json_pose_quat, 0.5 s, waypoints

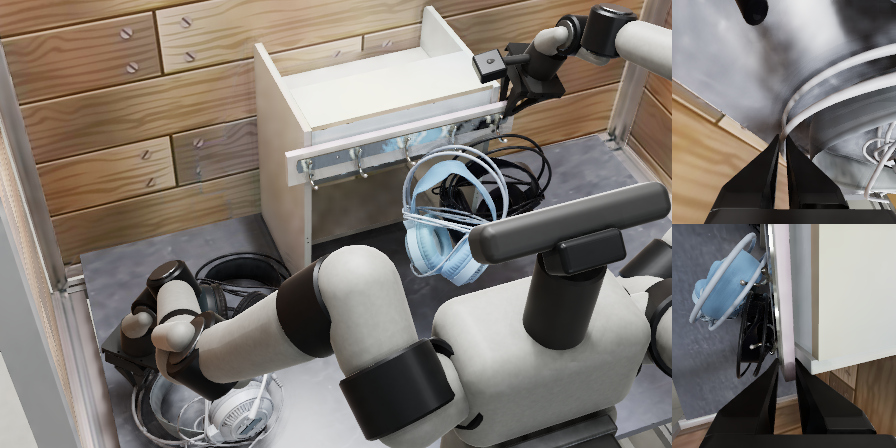R 541 -269 374, 25 26 -93, 97 -4 25, 19. L 459 395 34, -7 16 -98, -65 -76 -8, 8. Camera -433 366 1235, 67 -23 -71, -33 -94 0
{"right": {"position": [0.541, -0.269, 0.374], "rotation": [0.003, -0.698, -0.692, -0.185], "gripper": 0.019}, "left": {"position": [0.459, 0.395, 0.034], "rotation": [0.063, -0.936, 0.341, 0.060], "gripper": 0.008}}

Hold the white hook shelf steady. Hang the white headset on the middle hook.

{"right": {"gripper": 0.009}, "left": {"position": [0.458, 0.391, 0.042], "rotation": [0.064, -0.933, 0.349, 0.058], "gripper": 0.000}}
